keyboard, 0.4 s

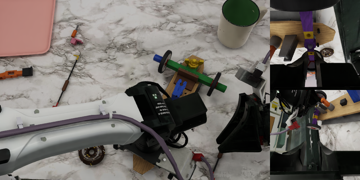R 161 579 137, -97 23 -10, 11 76 64, 32. L -34 626 146, -2 100 -2, -48 -3 -87, 14. Camera 697, -5 91 41, 100 5 0

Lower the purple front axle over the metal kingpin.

L> r1 x14
